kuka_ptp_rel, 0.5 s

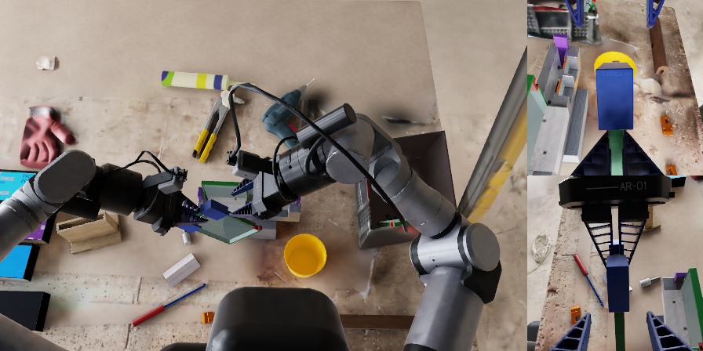R joints -80 -45 36 -93 -109 78 -113, 366 60 352, -11 77 -62, 99 2 -16, 46. L joints -92 89 -90 -98 -19 -59 -12, 355 128 292, -6 -83 -56, -99 -3 16, 10. Camera 55 -18 1173, 41 2 -91, 2 -100 -1

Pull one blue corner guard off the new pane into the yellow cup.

R: PTP_REL {A1 0.46, A2 0.68, A3 -1.32, A4 -0.40, A5 1.22, A6 0.91, A7 0.76}
R: GRIP(46.5)
L: PTP_REL {A1 0.00, A2 0.05, A3 0.07, A4 -0.40, A5 -0.30, A6 0.39, A7 -0.12}
L: GRIP(0.0)
